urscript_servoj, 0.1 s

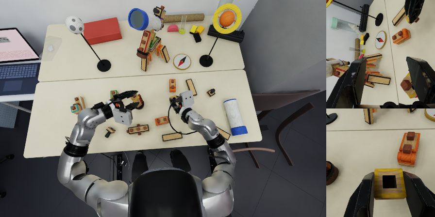R joints -30 -33 18 -14 70 43 -24, 357 -61 78, 78 43 -45, 34 -90 -27, 31. L joints -40 66 -14 -12 -11 -8 -51, 321 93 202, 51 -77 -39, -56 5 -83, 47. Camera 138 0 703, 27 -1 -96, -5 -100 0
servoj([-0.5262, -0.5796, 0.3133, -0.2432, 1.2260, 0.7491, -0.4246]) # right
rq_move(159) # right
servoj([-0.7008, 1.1543, -0.2476, -0.2123, -0.1876, -0.1480, -0.8866]) # left
rq_move(107) # left

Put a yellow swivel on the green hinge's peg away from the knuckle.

servoj([-0.5724, -0.5998, 0.2804, -0.2097, 1.2965, 0.7723, -0.3046]) # right
rq_move(195) # right
servoj([-0.7622, 1.1666, -0.2431, -0.1720, -0.0229, -0.3956, -0.8882]) # left
rq_move(105) # left
